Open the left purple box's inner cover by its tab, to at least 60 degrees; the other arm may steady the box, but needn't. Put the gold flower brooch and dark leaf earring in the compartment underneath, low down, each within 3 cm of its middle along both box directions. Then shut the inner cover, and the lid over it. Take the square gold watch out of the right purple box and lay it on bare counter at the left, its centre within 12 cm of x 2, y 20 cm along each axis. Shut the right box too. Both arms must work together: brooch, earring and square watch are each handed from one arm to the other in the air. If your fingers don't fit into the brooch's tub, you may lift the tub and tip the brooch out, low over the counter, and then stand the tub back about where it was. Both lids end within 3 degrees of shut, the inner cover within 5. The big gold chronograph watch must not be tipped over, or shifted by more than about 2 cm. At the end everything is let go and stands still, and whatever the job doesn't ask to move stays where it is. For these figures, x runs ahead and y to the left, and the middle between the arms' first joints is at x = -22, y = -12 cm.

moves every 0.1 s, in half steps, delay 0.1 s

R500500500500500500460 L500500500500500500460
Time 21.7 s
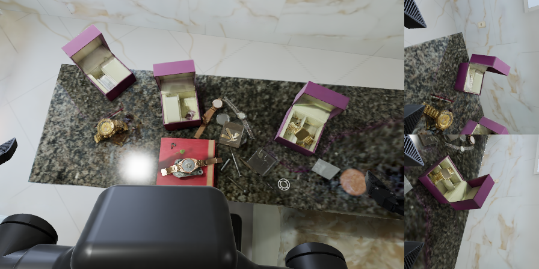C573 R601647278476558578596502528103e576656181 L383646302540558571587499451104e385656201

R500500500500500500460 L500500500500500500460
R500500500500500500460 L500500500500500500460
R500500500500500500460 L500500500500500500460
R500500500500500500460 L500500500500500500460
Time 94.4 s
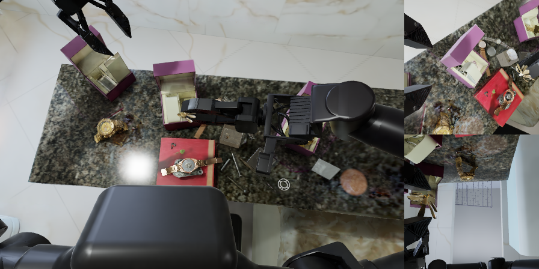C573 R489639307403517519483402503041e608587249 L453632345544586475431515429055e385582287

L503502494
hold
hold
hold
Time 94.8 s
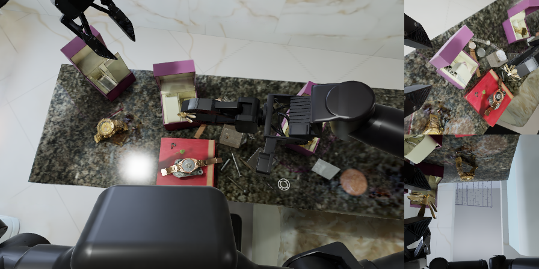C573 R489639307403517519483402503041e608587249 L454632343547584473431516429055e383584286

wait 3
L507506493497500496500e498506500
L527524476490500485500e490526497
L552546451482500470500e477552493
L569560426472498457500e466574485
L576556407465492448500e458586473
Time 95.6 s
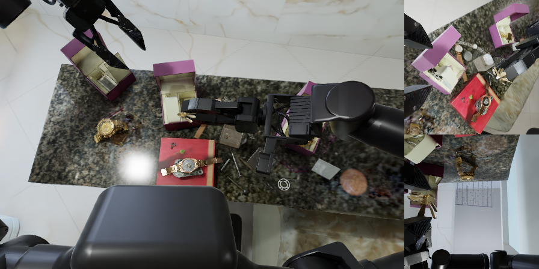C573 R489639307403517519483402503041e608587249 L463636337560573468435521427055e380591285

L573544399460486445500e454590460
L561526401456480445500e452588446
L546508411453474448500e453578438
L530496427451470454500e456564431
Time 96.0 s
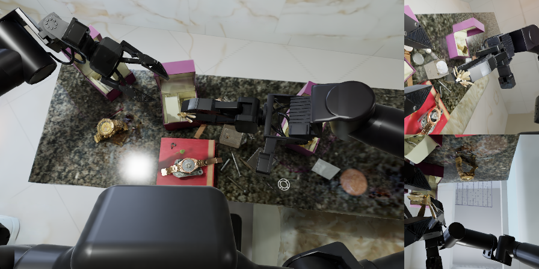C573 R489639307403517519483402503041e608587249 L478641319587533463455523414055e371607277

L517492445455470464500e461546433
L507490461462474473500e468530440
L500494472469480482500e477518453
L498498484480488489500e486510472
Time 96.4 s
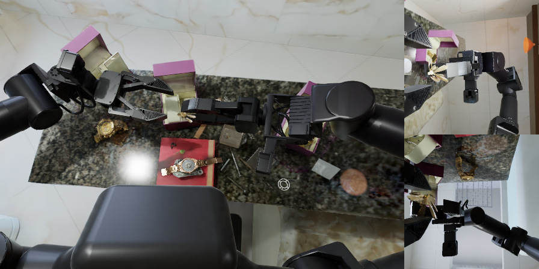C573 R489639307403517519483402503041e608587249 L482638310597501477477505403055e364615265

L499500492493496495500e494504489
hold
hold
hold
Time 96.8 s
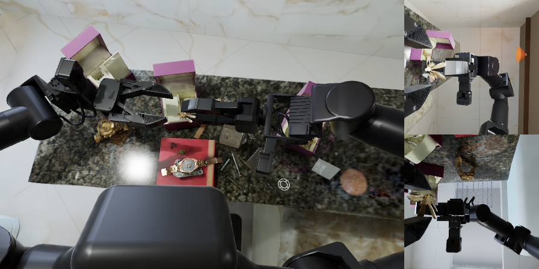C573 R489639307403517519483402503041e608587249 L482638308598496481481500402055e363617262

hold
L508500499
L516500496
L519500493
L517500494
L516500496
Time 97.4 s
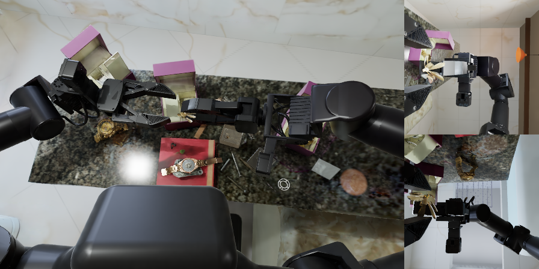C573 R489639307403517519483402503040e608587249 L484638308598496481481500402055e363617263

L516500496
L512500496
L511500494
L512500496
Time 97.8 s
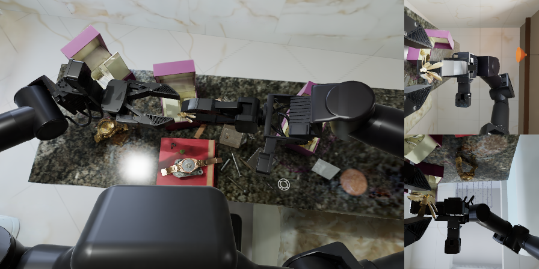C573 R489639307403517519483402503040e608587249 L486638308598496481481500402055e364618264

L512500496
L510500497
L510498497
L510498497
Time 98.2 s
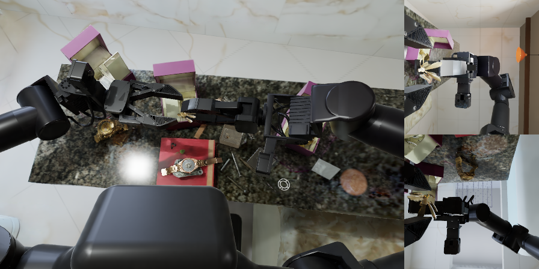C573 R489639307403517519483402503040e608587249 L488638307598496481481500402055e364618265

L508500497
L508500497500500500500
L508500497
L508500497
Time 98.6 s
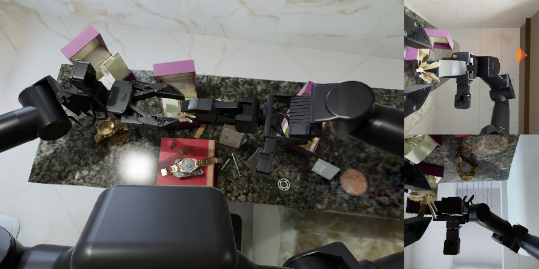C573 R489638307403517519483402503040e608587249 L489638307598496482482500402055e365618265

L508500497
L508500497
L506500497
L506500497
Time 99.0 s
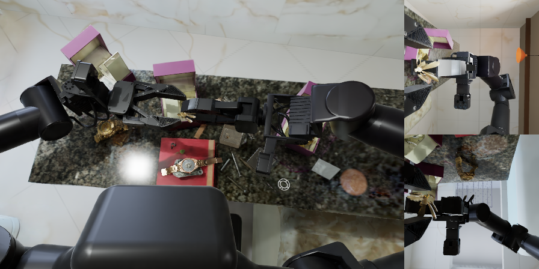C573 R489638307403517519483402503040e608587249 L490638307598496482482500402055e365618266

L508500497
L508500497
L508500497
L506500497500500500495
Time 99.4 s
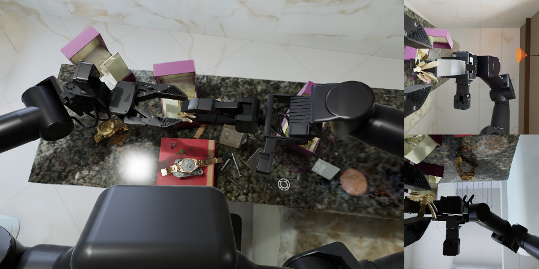C573 R489638307403517519483402503040e608587249 L491638307598496482482500402055e365619266

L504500497500500500495
L502500498500500500490
L500500500500500500490
L500500500498500500490
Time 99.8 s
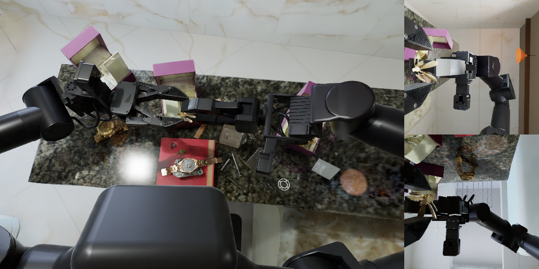C573 R489638307403517519483402503040e608587249 L492638306598496482482500402048e365619266

L500500500500500500490
L500500500500500500490
L500500500500500500490
L500500500500500500490
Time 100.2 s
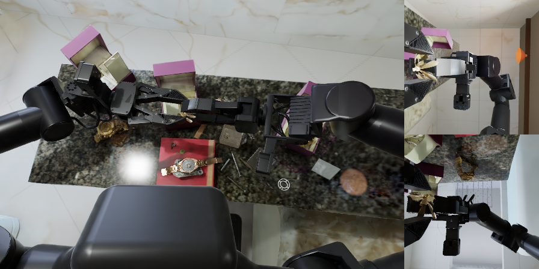C573 R489638307403517519483402503040e608587249 L492638306598496482482500402036e365619266

L500500500500500500490
L500500500500500500495
L500500500500500500495
L500500500500500500495
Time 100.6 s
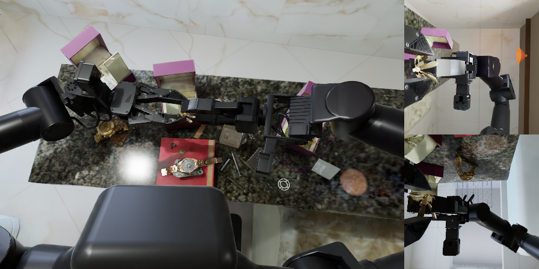C573 R489638307403517519483402503040e608587249 L492638306598496482482500402034e365619266

L500500500500500500505
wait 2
R500500500500500500514
R500500500500500500514
R500500500500500500511
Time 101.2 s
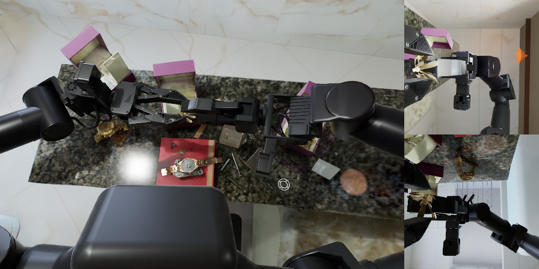C573 R489638307403517519483402503046e608587249 L492638306598496482482500402034e365619266

hold
hold
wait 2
R508498499
R516496498
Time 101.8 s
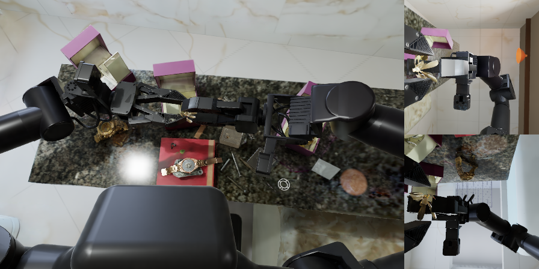C573 R489638307403517518483401503053e608587249 L492638306598496482482500402034e365619266

R518496498
R518498498
R510498499
R524482497
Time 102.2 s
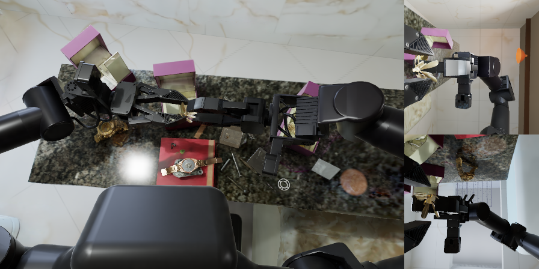C573 R492638306403517519483401503053e609588246 L492638306598496482482500402034e365619266

R541462490
R530470500
R508488503
hold
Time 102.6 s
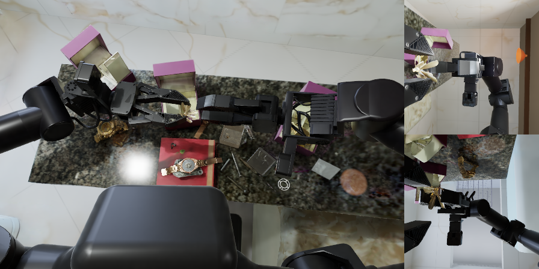C573 R497633305403517519483401503053e611588241 L492638306598496482482500402034e365619266

hold
L500500498502504502500e503498504
L497504496511510507500e506492511
L496510499522516513500e509484523
L490514503531524520500e514474532
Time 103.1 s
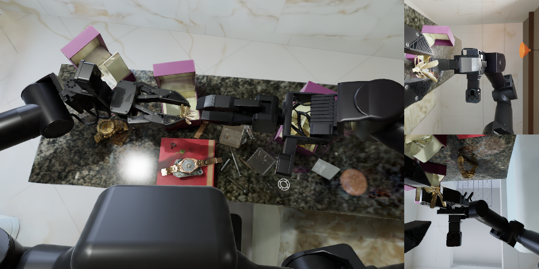C573 R497633305403517519483401503053e611588241 L491639305597501477477504403034e366617268

L482518513538530529500e520464540
L467520527543530536500e522450541
L452518545546530544500e522438541
L432512566547528552500e525428539
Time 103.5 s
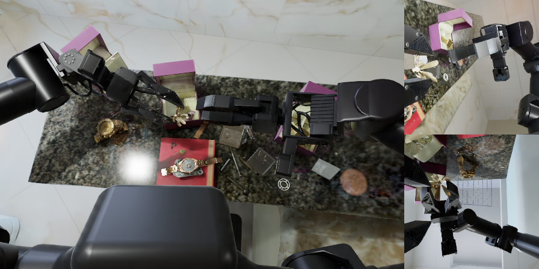C573 R497633305403517519483401503053e611588241 L485645307586531461453520414034e370610275

L419494584546522554500e527418535
L404476596544516557500e526412525
L393456601542510559500e524412515
L390436598538504555500e523414507
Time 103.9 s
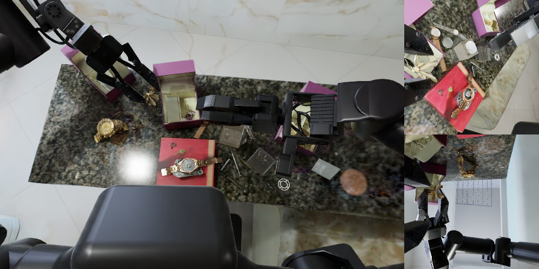C573 R497633305403517519483401503053e611588241 L466646323558573464432520430034e374595280

L398424584531498548500e520420499
L410424569524494541500e515432494
L432434548518494530500e511450492
L459456528512494516500e505470493
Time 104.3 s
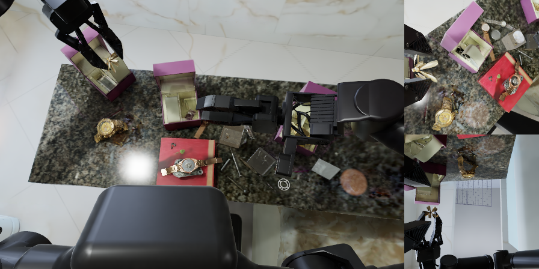C573 R497633305403517519483401503053e611588241 L446633338530593481427509432034e378581281

L484480512505498507500e501486496
L494494503
hold
hold
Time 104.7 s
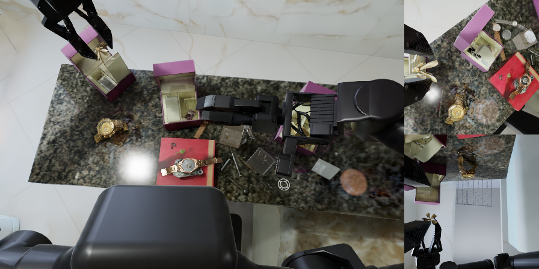C573 R497633305403517519483401503053e611588241 L442629341526595485428508431034e379577280

hold
L493512511503498506500e505498503
L481542537511492519500e515492510
L464568565519488534500e527488519
L452574577524490541500e535484523
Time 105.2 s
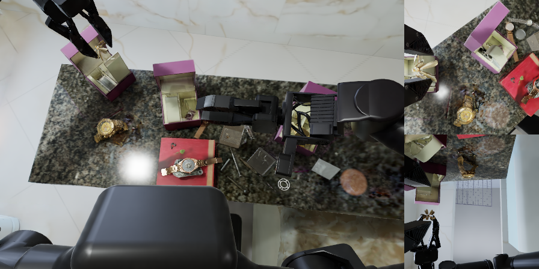C573 R497633305403517519483401503053e611588241 L439635347517598492430506429034e380577281

L451560571524494539500e535484521
L462534550516498528500e524490515
L487512520506500511500e511496507
L499502504
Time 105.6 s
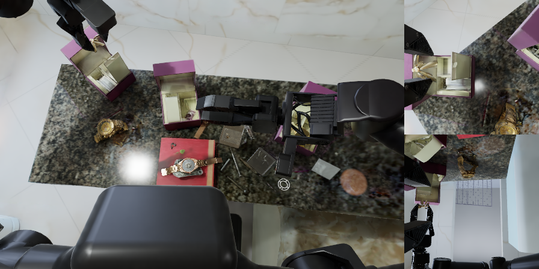C573 R497633305403517519483401503053e611588241 L431645359494600506432500427034e386574285

hold
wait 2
R501508492501496496500e498496502
R502532467507482479500e493486509
R510568438514466458500e488470518
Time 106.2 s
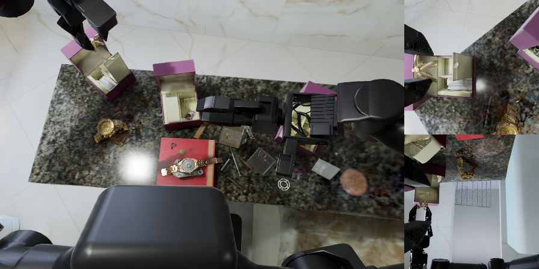C573 R497635303403521516479402501053e611587241 L431645359494600506432500427034e386574285

R535592429522456440500e481456525
R580614433526450424500e475444526
R632618458530448411500e469436524
R679602496533450405500e465432521
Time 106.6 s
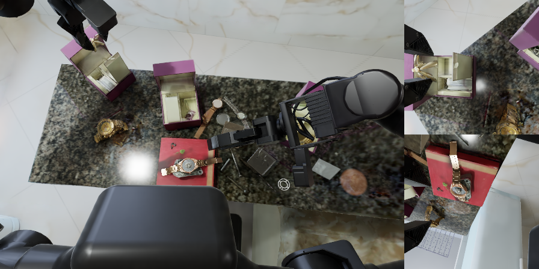C573 R510657289423564492440425473053e607578245 L431645359494600506432500426034e386574285

R708566532533458403500e464432515
R716522559534466407500e463436509
R697484570531474419500e466444503
R654462562524482438500e474456500
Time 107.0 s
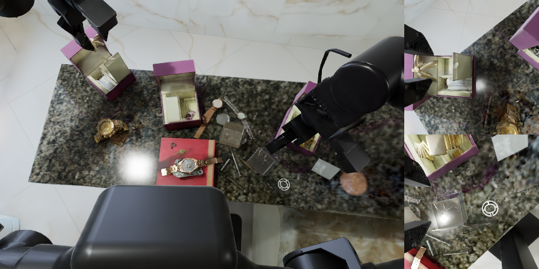C573 R554669296484599498421486441053e600566248 L431645359494600506432500426034e386574285

R592466540513490462500e482474500
R535484517506496485500e492490501
R507496507
hold
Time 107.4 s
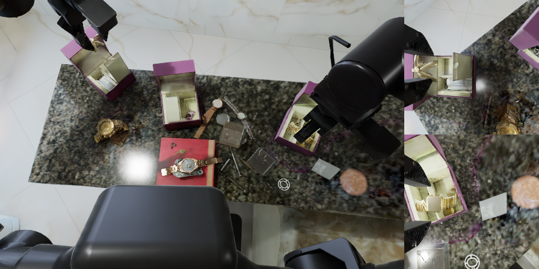C573 R570664302508600507424510435053e597561248 L431645359494600506432500426034e386574285

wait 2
R502508502500500500495 L498512500
R502516502500500500495 L498524502
R502520500 L496532501
R502522498 L496532499
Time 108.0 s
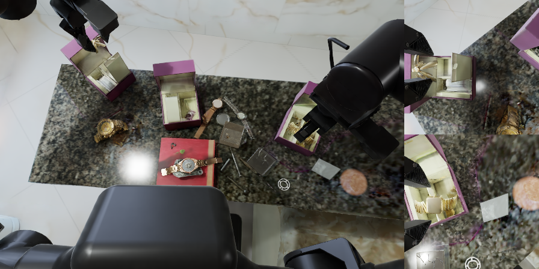C573 R570666303508599507424511435050e597562249 L431648360494600506432500426034e386575285

R502522500 L496532499
R502522498e493498509 L496530499
R502522500e493496509 L496530499
R504512497 L496522501
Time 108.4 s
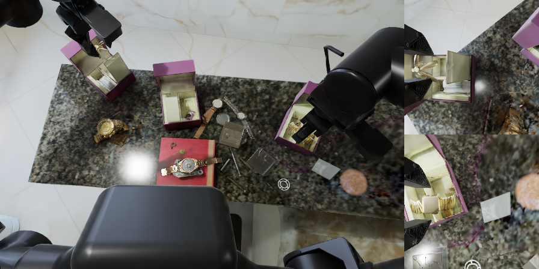C573 R570670303507599507424510435049e597562250 L430654360494600506432500427034e386577286

R502508498 L496524499
R500506498 L498526500
R500506500 L498530498
R500506500 L498532498
